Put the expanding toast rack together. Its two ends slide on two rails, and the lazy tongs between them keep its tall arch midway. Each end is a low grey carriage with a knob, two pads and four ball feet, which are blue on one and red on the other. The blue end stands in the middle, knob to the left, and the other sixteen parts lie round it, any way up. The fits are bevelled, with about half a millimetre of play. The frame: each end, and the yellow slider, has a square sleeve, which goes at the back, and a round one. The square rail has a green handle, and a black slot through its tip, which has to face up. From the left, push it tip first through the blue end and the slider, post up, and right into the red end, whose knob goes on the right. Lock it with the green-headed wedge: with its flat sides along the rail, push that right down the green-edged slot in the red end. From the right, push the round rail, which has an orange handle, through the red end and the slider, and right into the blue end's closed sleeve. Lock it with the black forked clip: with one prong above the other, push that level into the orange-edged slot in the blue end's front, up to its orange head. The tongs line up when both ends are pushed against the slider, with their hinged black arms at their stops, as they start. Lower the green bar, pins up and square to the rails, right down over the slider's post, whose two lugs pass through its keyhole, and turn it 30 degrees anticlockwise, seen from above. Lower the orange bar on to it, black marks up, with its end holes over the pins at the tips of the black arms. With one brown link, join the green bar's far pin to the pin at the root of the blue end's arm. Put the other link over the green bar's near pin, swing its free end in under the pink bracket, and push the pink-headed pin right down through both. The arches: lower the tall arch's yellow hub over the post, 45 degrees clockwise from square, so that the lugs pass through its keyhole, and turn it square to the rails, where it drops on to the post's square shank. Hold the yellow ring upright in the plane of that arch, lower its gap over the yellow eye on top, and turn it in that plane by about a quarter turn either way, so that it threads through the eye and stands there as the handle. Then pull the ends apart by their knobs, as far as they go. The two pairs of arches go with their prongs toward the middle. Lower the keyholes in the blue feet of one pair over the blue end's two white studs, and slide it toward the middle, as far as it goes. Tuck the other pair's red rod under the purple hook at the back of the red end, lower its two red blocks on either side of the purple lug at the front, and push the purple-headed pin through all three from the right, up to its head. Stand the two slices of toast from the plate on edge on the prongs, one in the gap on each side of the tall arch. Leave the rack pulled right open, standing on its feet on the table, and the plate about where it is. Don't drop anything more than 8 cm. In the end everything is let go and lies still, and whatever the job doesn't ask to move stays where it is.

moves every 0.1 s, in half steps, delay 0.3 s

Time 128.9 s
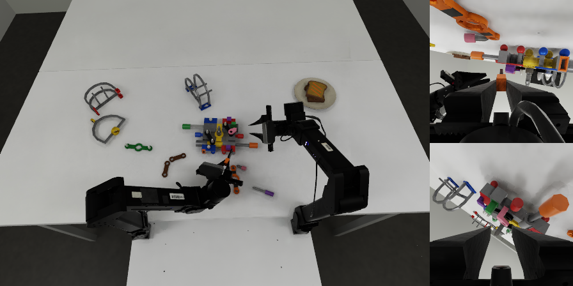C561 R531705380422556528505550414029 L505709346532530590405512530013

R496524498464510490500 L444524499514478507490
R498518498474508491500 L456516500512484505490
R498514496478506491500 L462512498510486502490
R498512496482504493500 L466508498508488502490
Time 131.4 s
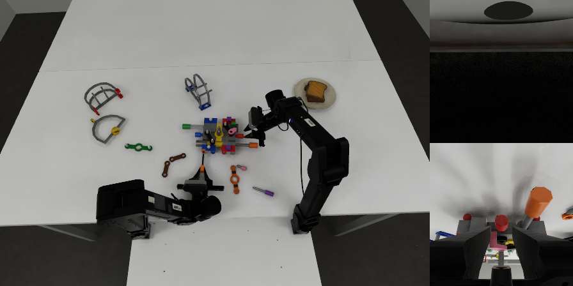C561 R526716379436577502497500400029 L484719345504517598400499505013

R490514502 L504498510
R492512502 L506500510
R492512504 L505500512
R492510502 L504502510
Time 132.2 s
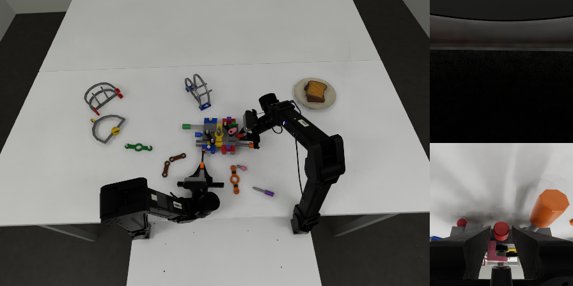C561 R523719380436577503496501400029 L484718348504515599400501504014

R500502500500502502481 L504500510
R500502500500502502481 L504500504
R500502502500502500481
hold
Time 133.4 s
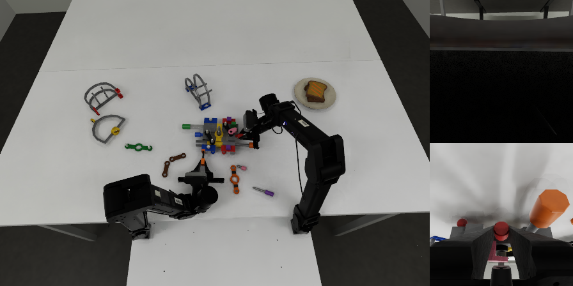C561 R523719380435576503495500400020 L484718352504516599400501504025

L500500500500500500495
hold
hold
hold
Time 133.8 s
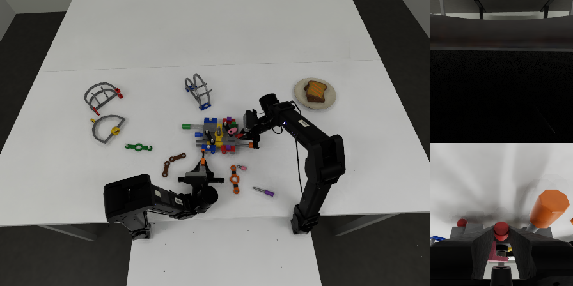C561 R523719380435576503495500400020 L484718352504516599400501504018

L500500500500500500482
L500500500500500500482
L500500500500500500487
L500500500500500500487
L500500500500500500487
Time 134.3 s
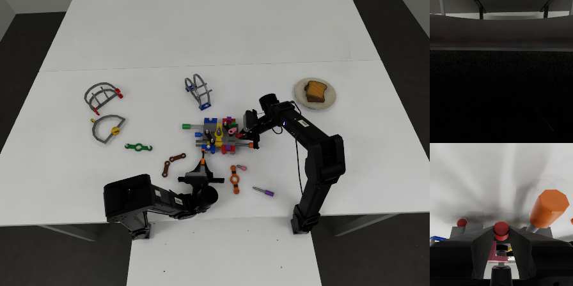C561 R523719380435576503495500400020 L484718352504516599400501504013

L500500500498500500490
L500498500494500500490
L500498504494500500490
L502498508494500500490
L501500512
L501500516
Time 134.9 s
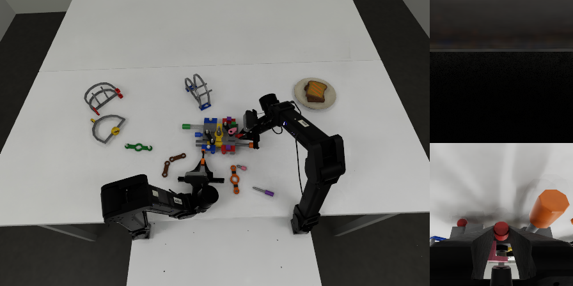C561 R523719380435576503495500400020 L484718352504518598400500504013

L501500518
L503500520
L503500512
L504500510
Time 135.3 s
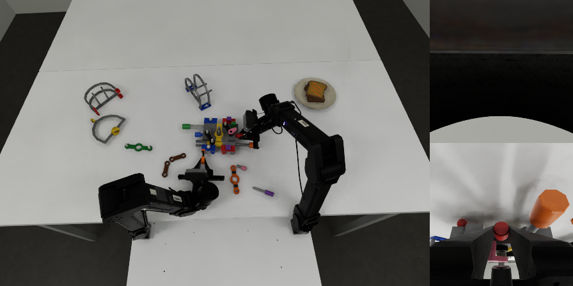C561 R522719380435576503495500400020 L484718355504519598400501504013

L503500514
L503500514
L503500514
L503500514
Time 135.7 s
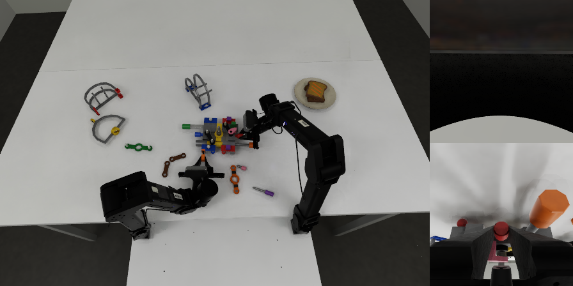C561 R522719380435576503495500400020 L484718357504519598400501504013

L503500512
L504500506
L504500502
hold
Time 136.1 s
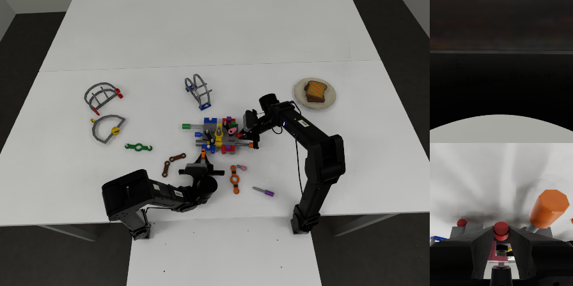C561 R522719380435576503495500400020 L484718359504519598400501504013

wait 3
L502500502500502500514
L502500502500502500511
L502500500500502498507
hold
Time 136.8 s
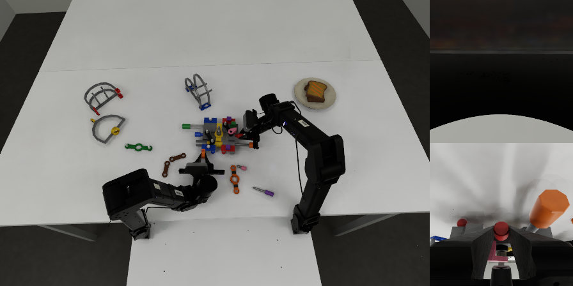C561 R522719380435576503495500400020 L484718360504519598400501504015

hold
hold
R500500498498500500514 L499496484
R500500498498500500510 L499494470
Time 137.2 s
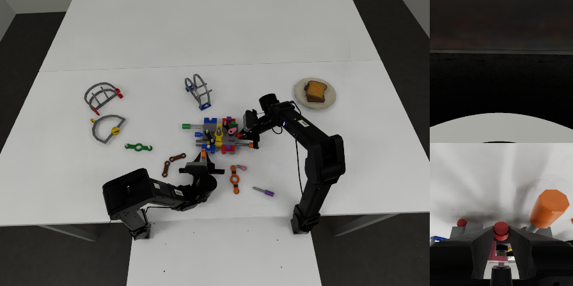C561 R522720380435576503495500400020 L485718359505519598400501505023

R500500498498500500507 L497496478
R506484492 L493498482
R512476493 L493496478
R512474493 L495494476
R508482492 L493498486
